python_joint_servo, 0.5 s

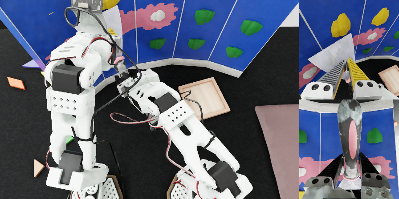R joints -35 -20 22 32 92, 227 51 178, 69 48 -54, -56 83 1, 20. L joints 5 -10 -40 80 -88, 246 55 283, 85 -16 -50, -19 -98 -1, 0. Camera -12 3 573, 42 -3 -91, -1 -100 2
right.servo_j([-0.613, -0.348, 0.377, 0.558, 1.610])
right.gripper.move(0.020)
left.servo_j([0.089, -0.167, -0.699, 1.399, -1.529])
left.gripper.move(0.000)

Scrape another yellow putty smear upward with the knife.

right.servo_j([-0.542, -0.308, 0.452, 0.445, 1.603])
right.gripper.move(0.000)
left.servo_j([0.115, -0.072, -0.659, 1.308, -1.527])
